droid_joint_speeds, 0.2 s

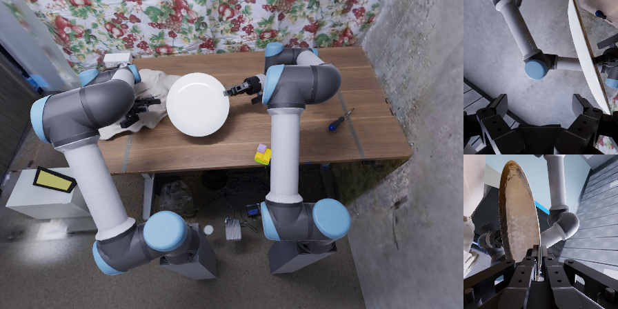R joints -185 -34 62 -5 -37 36, 552 33 189, -47 85 23, -41 -44 80, 4. L joints -163 -40 71 -3 -144 -5, 484 328 221, -26 -92 28, 81 -36 -45, 81. Camera -188 48 968, 50 -1 -87, -7 -100 -2

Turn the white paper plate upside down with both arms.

[0.00, -0.11, 0.19, -0.36, 0.17, 0.73, 1.00, 0.06, -0.09, -0.07, -0.24, 0.17, -0.02, 0.00]
